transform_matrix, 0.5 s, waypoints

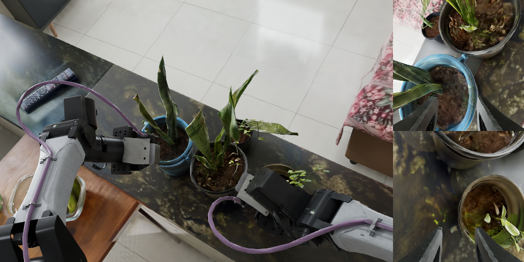R 241 14 132, 40 33 -85, 85 -47 22, 29. L 341 270 188, 29 -60 -74, -93 2 -38, 34. Camera -37 6 947, 49 19 -85, 8 -98 -17
right matrix: 0.333 0.852 0.404 0.241 0.817 -0.475 0.327 0.014 0.471 0.221 -0.854 0.132; gripper: 0.029
left matrix: -0.242 -0.926 0.291 0.341 -0.797 0.018 -0.604 0.270 0.554 -0.378 -0.742 0.188; gripper: 0.034

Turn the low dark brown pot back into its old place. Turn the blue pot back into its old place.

right matrix: 0.346 0.847 0.403 0.213 0.833 -0.475 0.284 -0.033 0.432 0.238 -0.870 0.148; gripper: 0.080
left matrix: -0.147 -0.940 0.307 0.319 -0.861 -0.031 -0.507 0.305 0.486 -0.339 -0.805 0.199; gripper: 0.080
